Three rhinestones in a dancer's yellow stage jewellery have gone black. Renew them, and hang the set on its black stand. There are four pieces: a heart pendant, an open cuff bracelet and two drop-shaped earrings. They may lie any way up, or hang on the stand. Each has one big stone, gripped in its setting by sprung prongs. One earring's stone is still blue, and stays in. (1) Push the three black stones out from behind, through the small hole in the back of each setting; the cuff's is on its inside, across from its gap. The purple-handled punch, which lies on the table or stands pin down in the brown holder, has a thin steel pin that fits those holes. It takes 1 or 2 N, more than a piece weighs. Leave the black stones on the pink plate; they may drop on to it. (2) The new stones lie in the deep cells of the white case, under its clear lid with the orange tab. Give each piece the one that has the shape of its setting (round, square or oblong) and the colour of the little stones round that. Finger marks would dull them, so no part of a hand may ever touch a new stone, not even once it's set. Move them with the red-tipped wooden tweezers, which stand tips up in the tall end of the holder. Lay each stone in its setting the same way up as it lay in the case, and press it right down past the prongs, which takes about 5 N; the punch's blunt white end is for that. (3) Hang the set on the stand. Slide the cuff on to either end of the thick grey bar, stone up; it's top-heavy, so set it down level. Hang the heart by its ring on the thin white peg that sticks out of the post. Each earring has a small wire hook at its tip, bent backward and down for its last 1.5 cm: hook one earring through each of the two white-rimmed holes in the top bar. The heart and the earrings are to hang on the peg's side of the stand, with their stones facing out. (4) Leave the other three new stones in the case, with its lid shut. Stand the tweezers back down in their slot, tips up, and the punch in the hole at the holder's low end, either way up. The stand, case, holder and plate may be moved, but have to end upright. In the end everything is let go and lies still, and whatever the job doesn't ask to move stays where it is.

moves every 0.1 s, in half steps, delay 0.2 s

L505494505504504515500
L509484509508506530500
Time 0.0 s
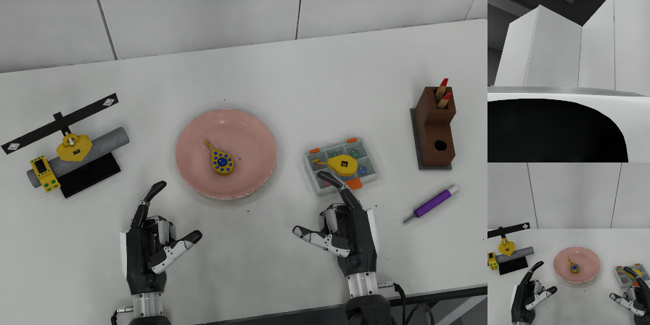C562 R531740355427437526540492591096e560762249 L473736350573451547445499584095e472762243

L510480512511508536500
L508478511512508538500
L510480512512508538500e431502526
L508480511512510538500e431500528
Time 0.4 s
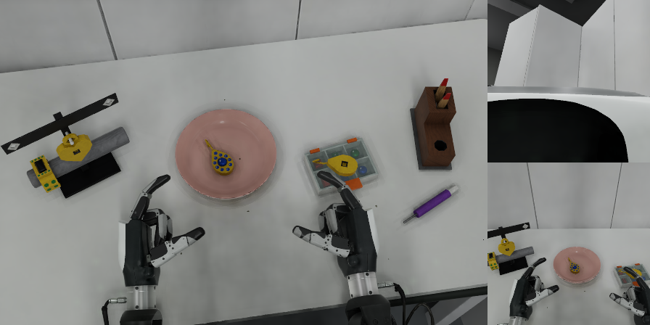C562 R531740355427437526540492591096e560762249 L475734352584466542451484585095e466762246

L506484511512508538500
L504486513512508538500
L506486513514508537495
L506488513514508539495
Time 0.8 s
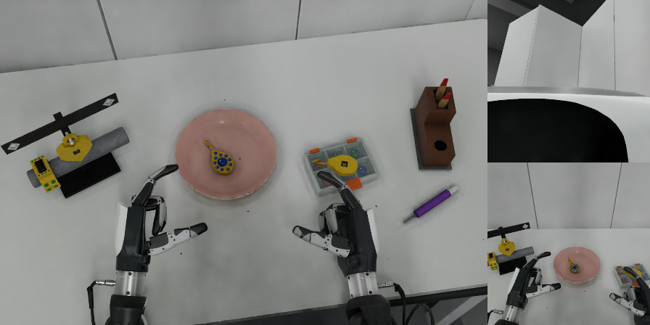C562 R531740355427437526540492591096e560762249 L477732355592486536462466586095e455762252

L508492513512510538500
L506494513513510536500
L506496513514508537500
L506498513514508537500
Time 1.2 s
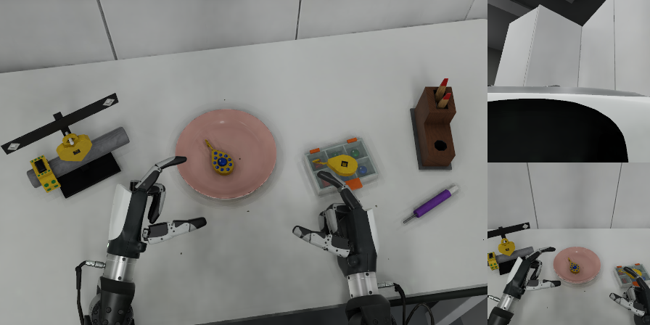C562 R531740355427437526540492591096e560762249 L479731357595508530477451584093e446760258

L506500513514508537494e442478533
L504500515514508537494e440474533
L502502514514508539500
L501502516514506539500
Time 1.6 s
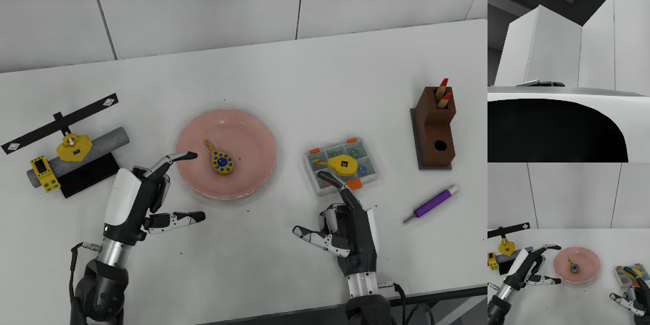C562 R531740355427437526540492591096e560762249 L481732360592530527496440580086e437757264

L504502515514506537496
L506504513513508536500e446464534
L506506515513508536500e442458535
L499508518514508539500
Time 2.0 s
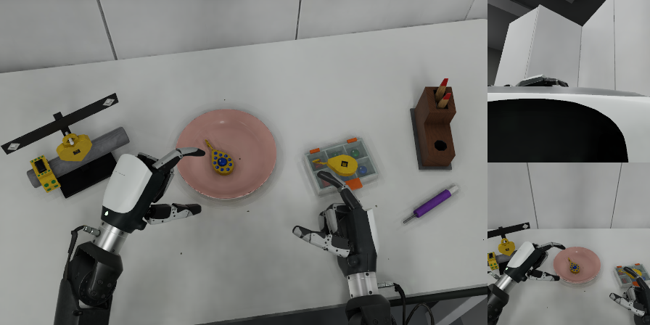C562 R531740355427437526540492591096e560762249 L482734363583550526515435574083e429752270

L497508520516506537495
L501506518517508535495
L508508515515508535500e453452539
L507508517515508535500e449444541
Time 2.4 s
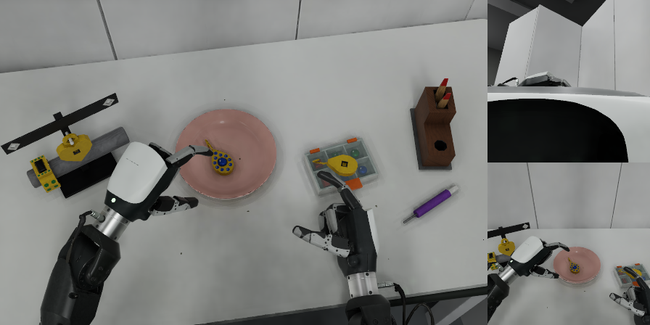C562 R531740355427437526540492591096e560762249 L482737366568567529536435567078e421745277

L501510520514508539500
L498506524514506537500
L505506521515508535494
L509512518513510534494e473446542
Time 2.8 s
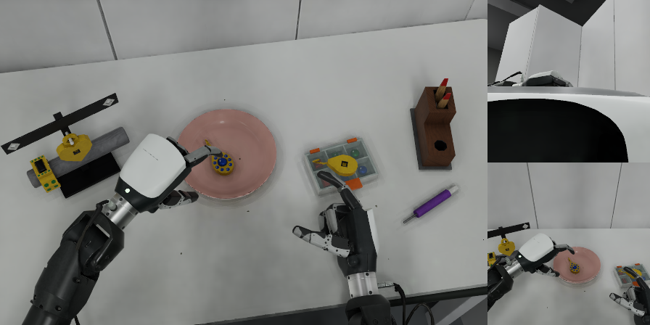C562 R531740355427437526540492591096e560762249 L483740370551579533555440559078e415737284

L511512518513510534500e473440544
L502508525516508539500
L504502527519506535500
L510504524517508535500
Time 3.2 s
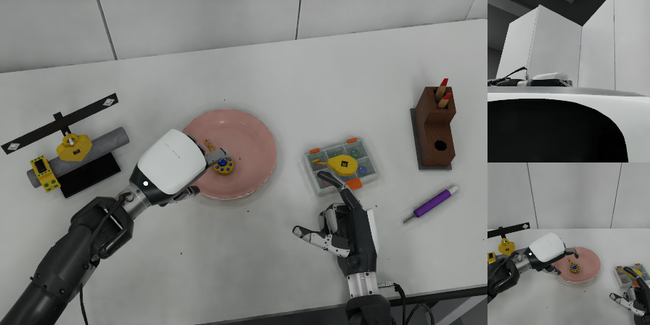C562 R531740355427437526540492591096e560762249 L485744373532587538572452550072e413729292

L515512521513510534500e499448546
L517512521513510532500e498442548
L514504527517510535500
L511500530517510535500
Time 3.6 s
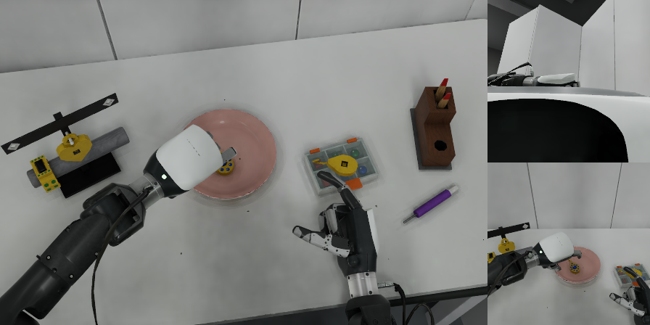C562 R531740355427437526540492591096e560762249 L488749376512589544585468541072e413722299

L516504527515510533500
L523510522513512532500
L527514518511512530500e523456544
L526512516510512526500e522454542
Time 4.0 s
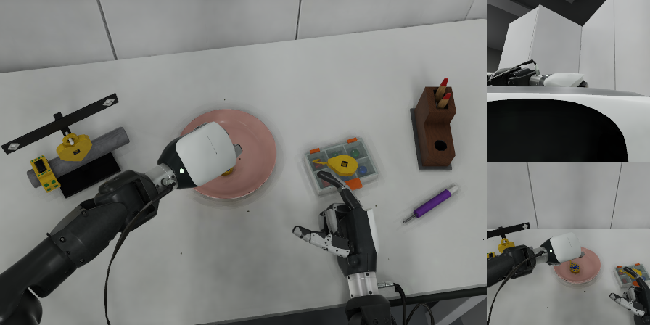C562 R531740355427437526540492591096e560762249 L487750383493583555593486534072e416715306

L518500515511508520500
L516496513509504509500
L513506506
L510516504500504502500e508488511
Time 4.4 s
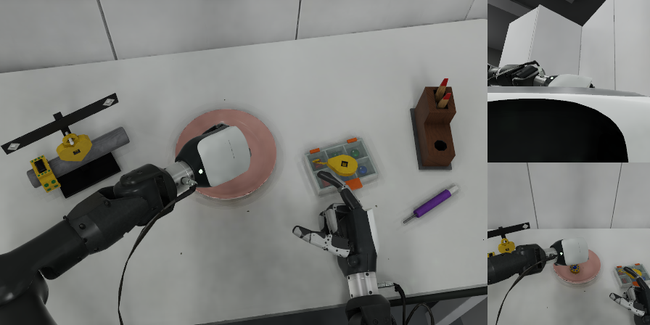C562 R531740355427437526540492591096e560762249 L490751386484578560596497529072e419709311

L508518503500504502500e508486511
L507514505501502504500
L510506504
L512504500
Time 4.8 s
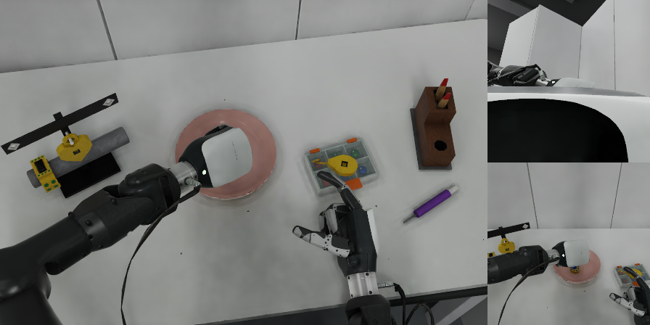C562 R531740355427437526540492591096e560762249 L490755387482578561596500529072e420708313

L509504497
L507502497
L507502497
L507502497
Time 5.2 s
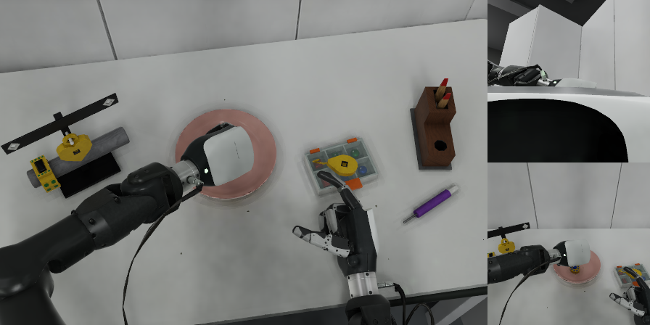C562 R531740355427437526540492591096e560762249 L490755387482577561596500529072e421709313

L507502497
L507502495
L507502495
L505502497
L505502497
L509524497
L512544498500504500500
L512556498
L510552498
L508532499
L508526501
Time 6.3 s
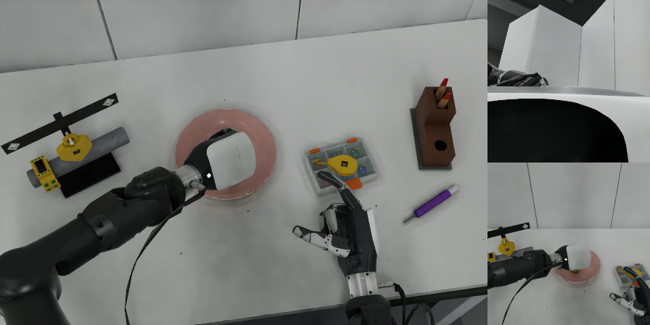C562 R531740355427437526540492591096e560762249 L491762388482577562596501527072e424711314

L505524505
L502524502
L504520501
L504518501
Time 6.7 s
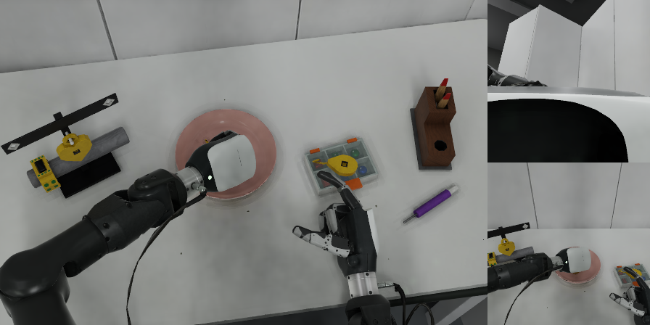C562 R531740355427437526540492591096e560762249 L491766389482577562596500527072e426714314

L504518501
L504518501
L504518503
L504514501
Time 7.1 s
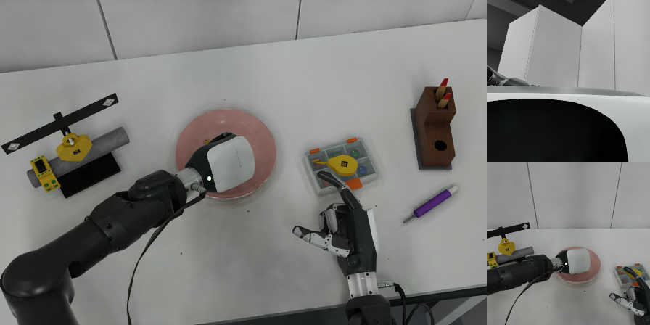C562 R531740355427437526540492591096e560762249 L491769390482577561596500527072e427715314

L507510497500500498482
L507506495500502498482
L505506495498502498495e501494504
L505504497e501492504
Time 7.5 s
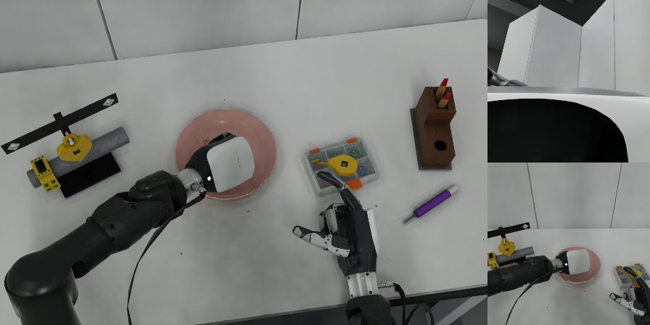C562 R531740355427437526540492591096e560762249 L491770391483577562596500527053e428715314

hold
hold
L503502496
L503502496498500500485
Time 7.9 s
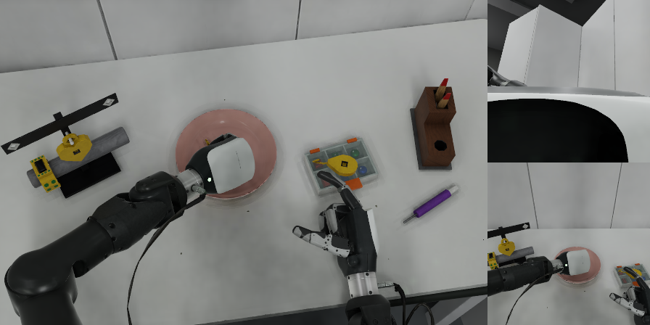C562 R531740355427437526540492591096e560762249 L491771391483577562596500527053e428715314

L503502496500500500485
L503502496
hold
hold
hold
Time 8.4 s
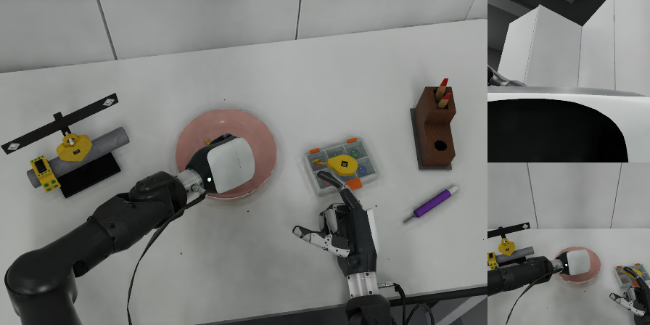C562 R531740355427437526540492591096e560762249 L491771391483577562596500527041e428715314

L500500498500500500486
L500500498500500500486
L500500500500500500486
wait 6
L496476499502500502490
L492452501503500505490
L478438501512500512490
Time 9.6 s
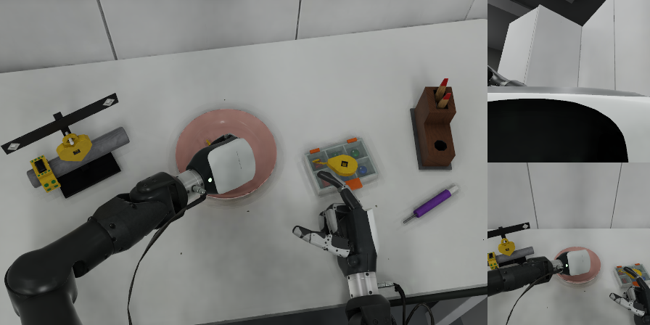C562 R531740355427437526540492591096e560762249 L492770390482577561596500527041e427714314

L457432505521496520490
L447438504527494524490
L443444499528494527490
L446448498528496527490
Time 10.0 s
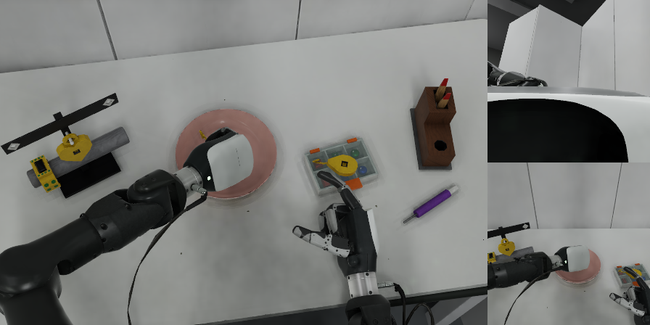C562 R531740355427437526540492591096e560762249 L486759391472566570595508530041e422709314

L450450496526496526490
L452454497526494526490
L456458497528494527490
L460462496528494527490
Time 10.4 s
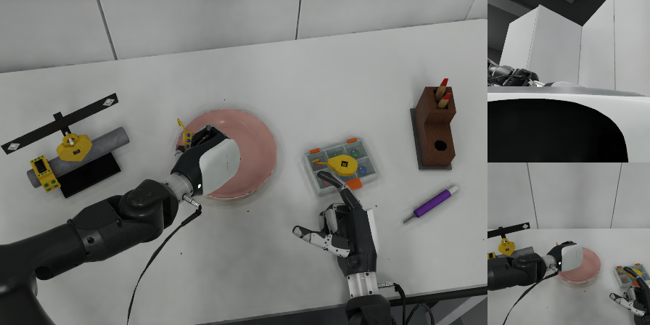C562 R531740355427437526540492591096e560762249 L476750390459544580591521536041e416704312

L460466494526494526490
L462468494527494524490
L462470496529496525490
L462476498529496525490
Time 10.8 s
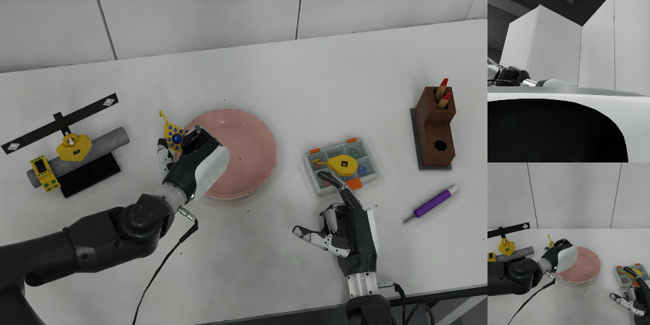C562 R531740355427437526540492591096e560762249 L469742390449518584585529545041e414702311

L460480498527494524490
L458484499527494524490
L457486501529494525490
L455490505529494525490
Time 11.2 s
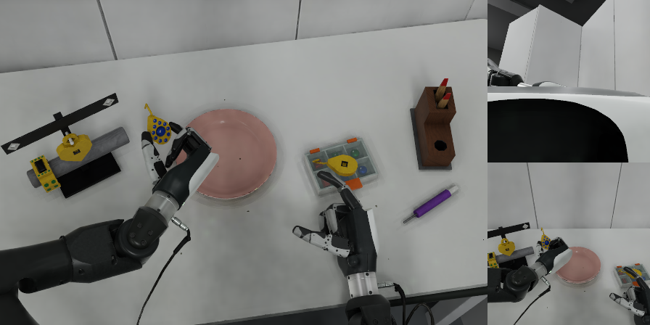C562 R531740355427437526540492591096e560762249 L463736390447489584578533553041e412703309

L452492507529494523490
L452494511527494520490
L454498511524494518490
L467502507515494510490
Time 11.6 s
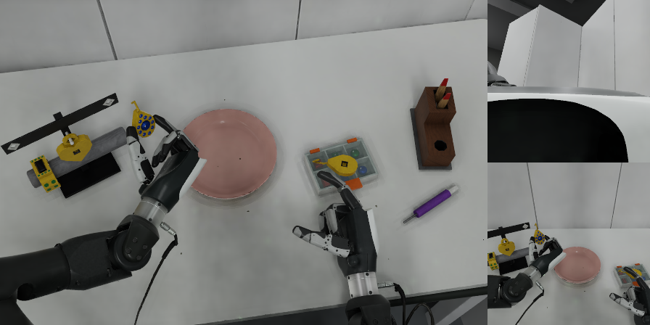C562 R531740355427437526540492591096e560762249 L456732391449463578572532562041e412705308

L476510508507496505490
L482510509505498505490
L484512510
L493510505
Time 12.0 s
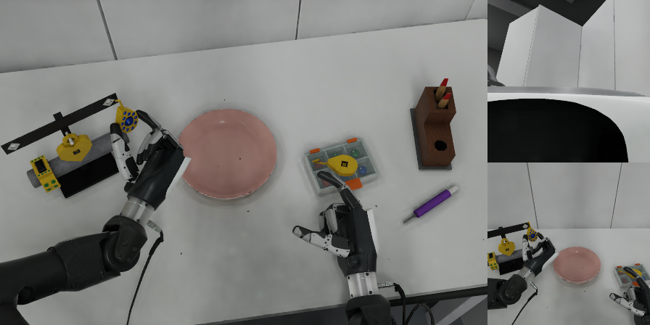C562 R531740355427437526540492591096e560762249 L449732393450453573568531567041e411707307

L497510506
L497512506
L495512507
L495514507
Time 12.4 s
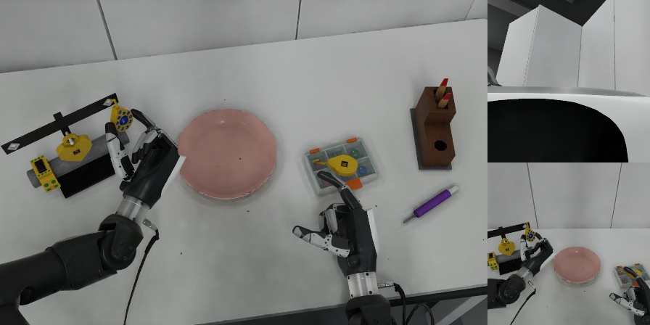C562 R531740355427437526540492591096e560762249 L447734394449453572567531567041e412708306

L497510506
L502506502
hold
hold
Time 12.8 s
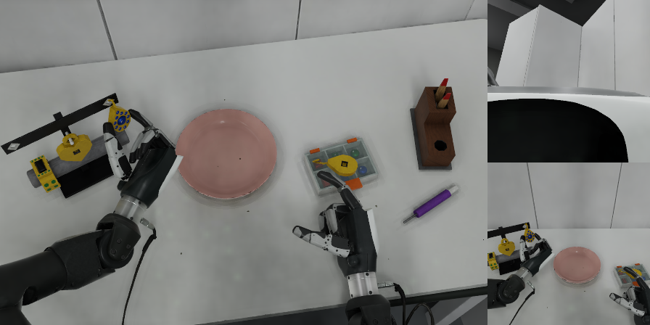C562 R531740355427437526540492591096e560762249 L446736395449453572567531567041e412709306

hold
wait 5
L498504500500502502490
L494510501500504502490
L491512503
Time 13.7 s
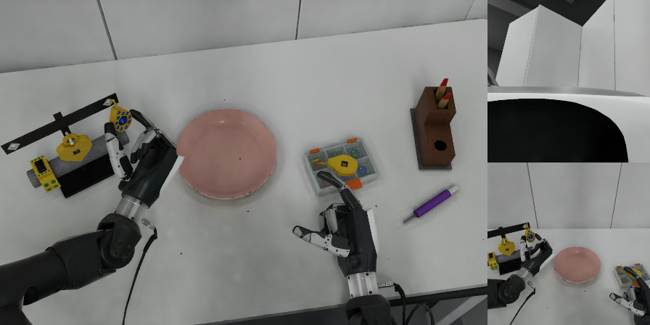C562 R531740355427437526540492591096e560762249 L447736395450453573568532567041e413710306

L487514504
L491512505
L493512505
L495510505
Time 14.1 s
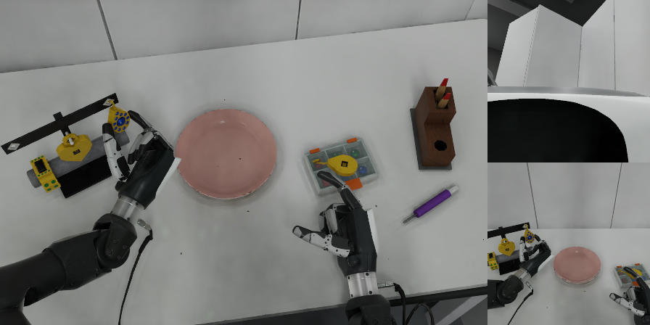C562 R531740355427437526540492591096e560762249 L445738396451453573568532566041e413710306

L493510507
L495506505
L498504502
hold
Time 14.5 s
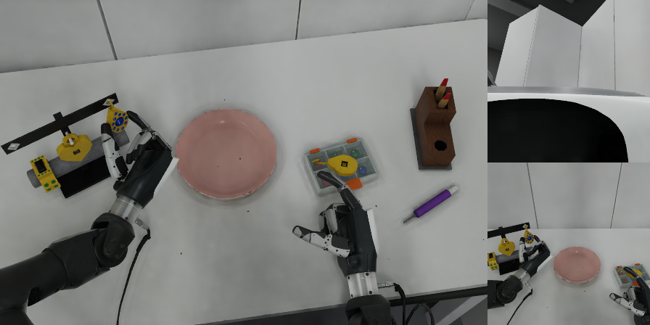C562 R531740355427437526540492591096e561762249 L444740397452452574568532566041e413712306

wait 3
R510504512501496484500 L500502500
R521510523501494470500 L500504500
R530508531502494462500 L498502500498500500514
R528504531502492462500 L498502498498500500510
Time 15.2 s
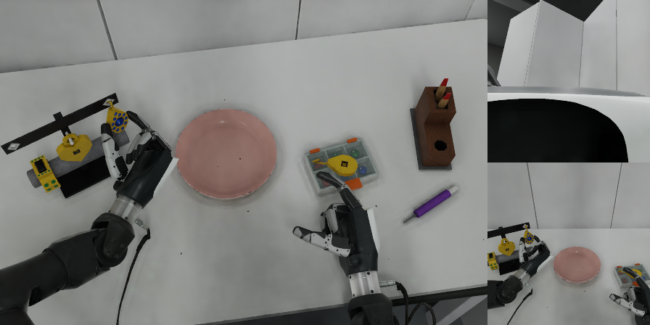C562 R532742356421445525537489592096e565763251 L444740397452453574568532566041e414712306

R524504528504490462495 L498502500500500502528
R524504528504492462495 L500500500500500502525
R522506530502492462495 L510512489500500500513
R520506529502492462500 L521522481500502500505
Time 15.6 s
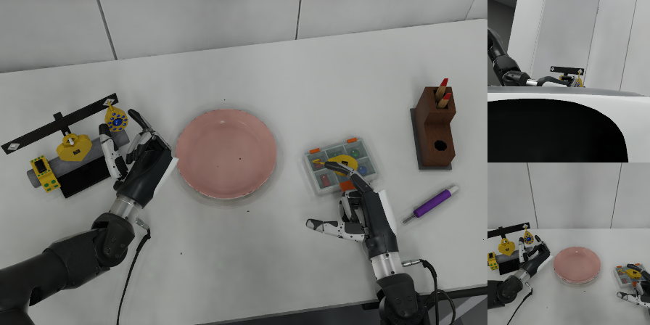C562 R537744362408467520528480594094e578763259 L444740397452453574568532566060e414712306

R520506527502490462500 L531520472495506493500
R516506525502490462500 L536510465492510487500
R514506527502492462495 L536492463491514478500
R512506526502492462495 L530482462488516474500
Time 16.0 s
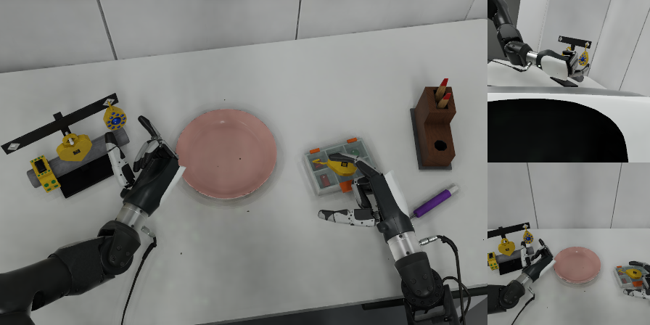C562 R541747367401493515516474595090e589760268 L451743392454457577573530561061e413713305

R512506524502490462500 L529478460486520472500
R512504524500490462500 L531474460489520470500e463496464
R512506524500492462495e523480548 L531472460489520470500e466506460
R508504524502492462495e513482547 L529480456487518470500
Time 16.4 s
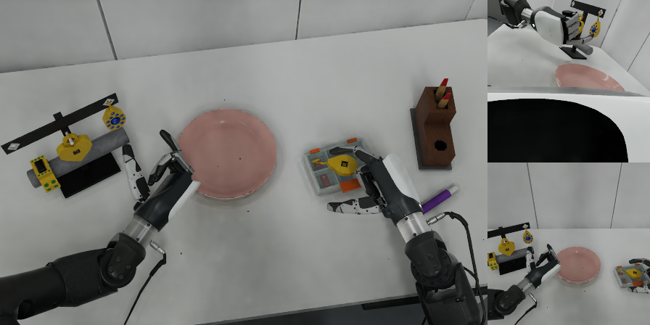C562 R544749371402519509503471596085e598756276 L459740385458472586586519548061e409712302

R507502521499492465500 L529486454486518472500
R508502524500492464500 L533482455488520472500e479522456
R511502522500492462494e497484546 L535478455489520470500
R507502521500494464494e483492544 L534486453485518469500
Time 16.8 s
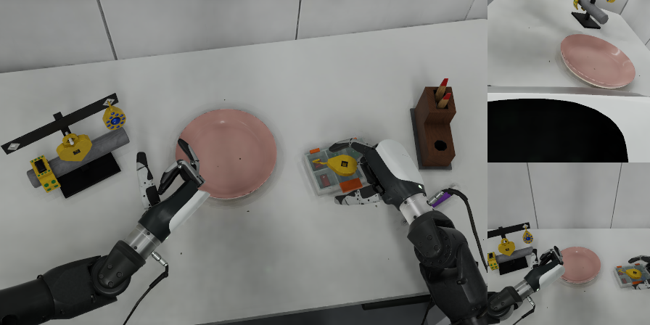C562 R546752375411545504490473596080e601752285 L468735377467488594594504533061e405714296

R503498521499494467500 L536486451485518469500
R499498520497492465500 L540482452487520470500e494534459
R503500521496492463495e488482551 L542482452489520470500
R505498521497494465495 L542488452486518472500
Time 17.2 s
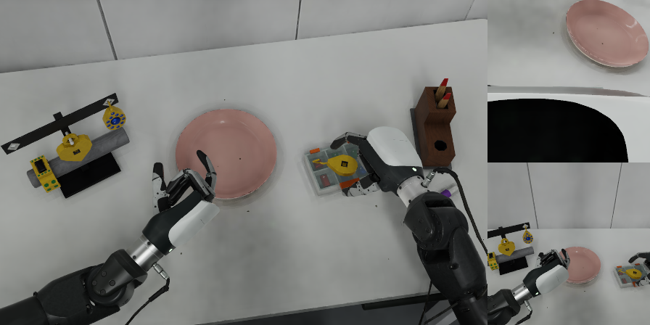C562 R548754378426567499479478595074e601749294 L476730369480503598597485520061e403719289

R501496518497494465500 L546486451486520472500
R498500516495492465500 L548478451489522470500e511538469
R503496519493494465500e474480551 L550478451487522468500e515544470
R505496519494496463500e462484549 L550484451485520469500
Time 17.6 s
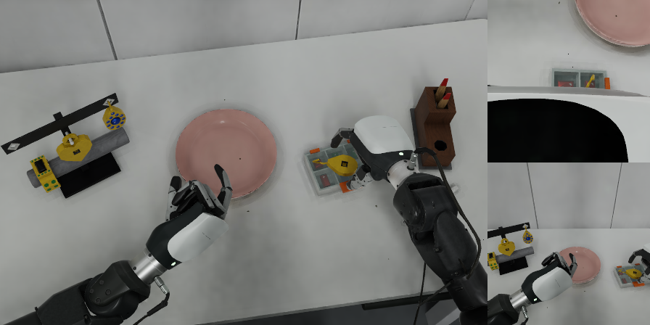C562 R549755381446584494470488595069e599745303 L484727360495513599594467509061e403724284

R494500513494496473500 L554484450486522472500
R492508511493494479500 L554480450487524470500e526544478
R497510506496496487500 L554476450487524470500e533552473
R497502504e468516499 L554480450485522469500
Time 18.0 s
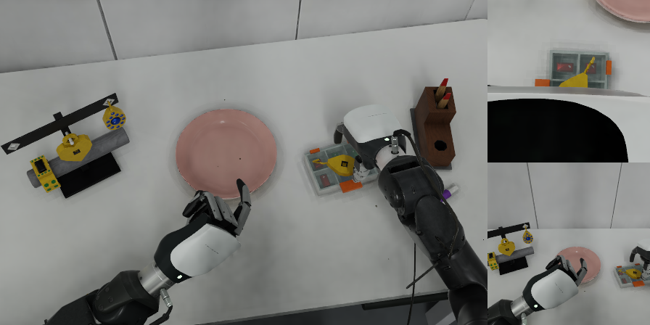C562 R551756384465593489467499595069e595742310 L494723352514522597586449499061e406730281

Re463522492 L536490467491514482500
R492500497 L533490471492512485500e529536480
R499506496 L535488469491514482500e534542475
R502504498 L536486467491516480500
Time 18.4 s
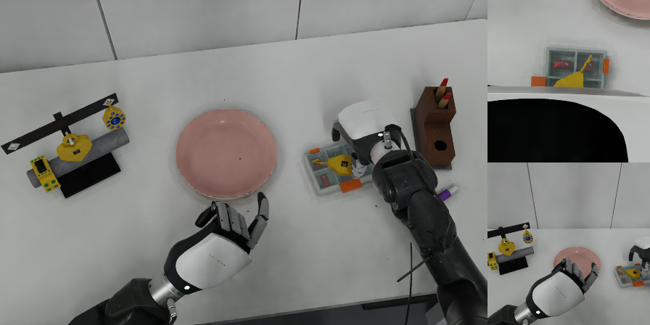C562 R550755385467594489466499594069e591743311 L501720345527526593578437495061e411737277

Re483510495 L523494479494510489500
Re479512495 L517494484495508493500e530532476
R496504497 L519492483495508491500e535536473
R498506498 L519492481494506489500
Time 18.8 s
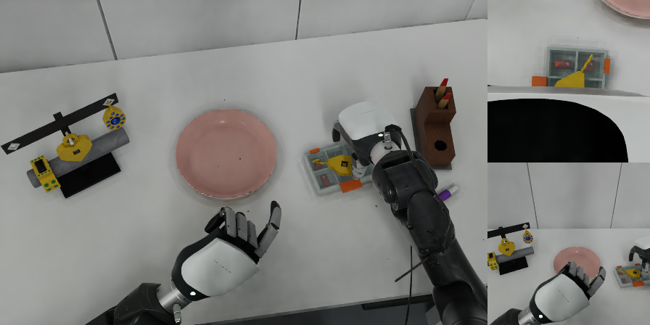C562 R550755385468594489466499594069e589744310 L506718341537527589572431492062e416742275

R500504498 L517496482493508491500
R502504498 L514496486495508493500
R500504498 L514496488497506495500e523520485
R500504498 L514496486497506495500e525522484
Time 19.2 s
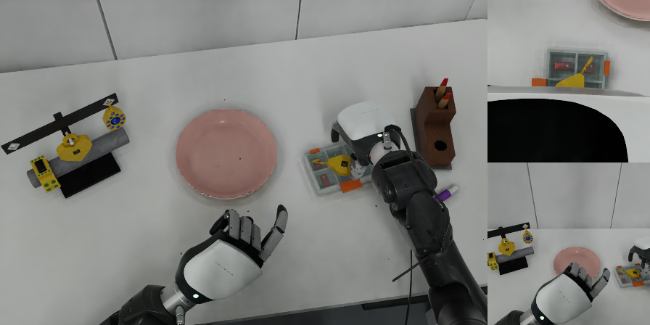C562 R550755385467594489466499594069e588744310 L508716339542528587566426492062e420746272

Re486506496 L514492486497506491500
Re486506496 L510496489497504495500
R498504498 L505500495
R500504498
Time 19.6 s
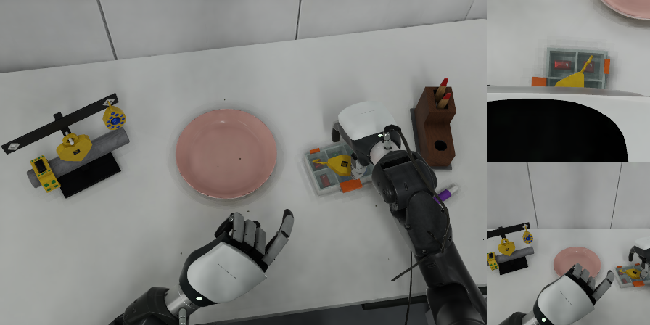C562 R550755385467594489466499594069e587745310 L511716337545528585564424491062e423748270

R502504498
hold
hold
hold
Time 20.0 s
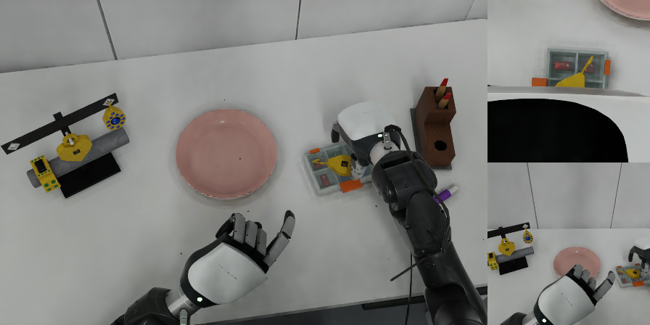C562 R550756385467594489466500594069e587745309 L511716336546528584564424491062e423749270

hold
R500514498
R500524498
R500526498
R500516500
R500514502
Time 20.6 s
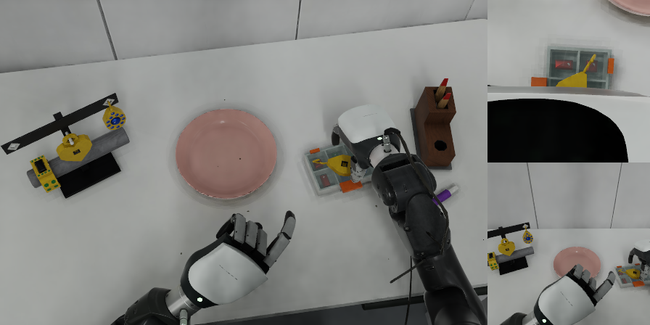C562 R551759385467594488467500594069e587746308 L511716336546528584564424491062e423749270

R498514502
R498516500
R498510500
R498510500
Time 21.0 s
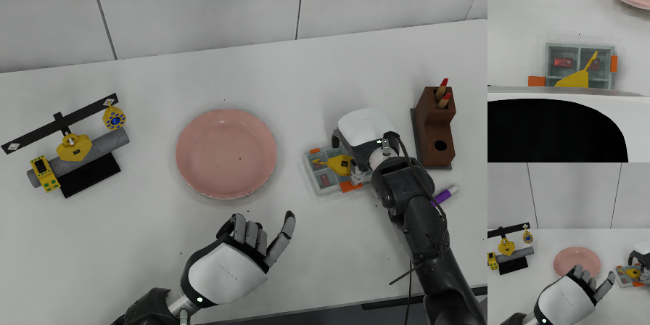C562 R551762385467594488467500594069e586747307 L511716336546528584564424491062e423749270

R498512502e487508492
R498512500e487508492
R496504499500500502485
R498504500500502500485
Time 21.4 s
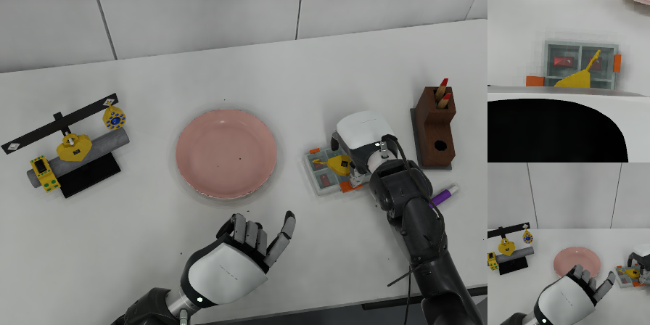C562 R551763385468594489467500594069e586748306 L511716336546528584564424491062e423749270

R498504500
hold
hold
R498504498
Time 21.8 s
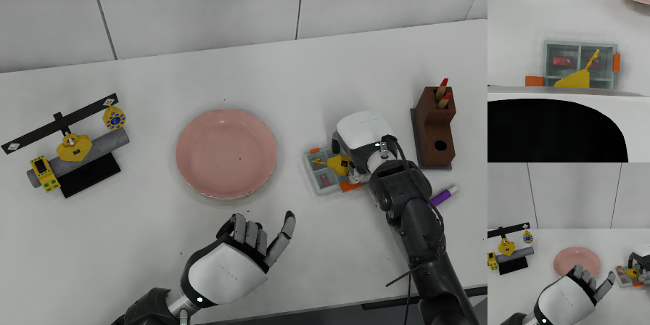C562 R551763385468594489467500594053e585749305 L511716336546528584564424491062e423749270

R498502498500498500486
R498502498498498500486
hold
hold
hold
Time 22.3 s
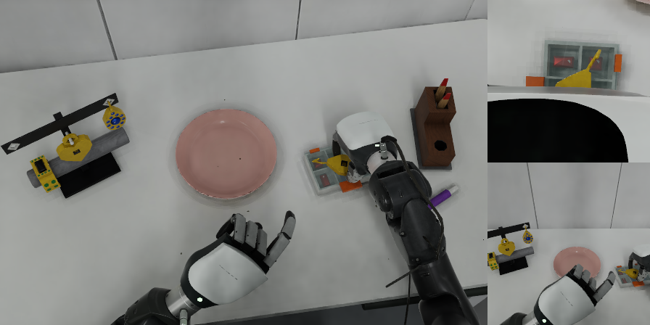C562 R551764385468594489467500594041e585749305 L511716336546528584564424491062e423749270

hold
R500500500500500502485
R500500500500500500485
R500500502500500500486
R502500502500502500487
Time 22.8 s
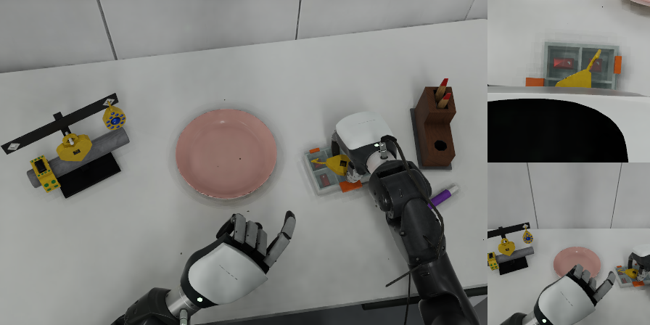C562 R550764385467594489467500594041e585749306 L511716336546528584564424491062e424749271

R502500500500502500487
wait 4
R500480500500498502490 L510506528
R496462499499498504490 L522512554
R496466501 L519508546
R487468504502494512490 L518500537
R478474497499488522490 L518502539
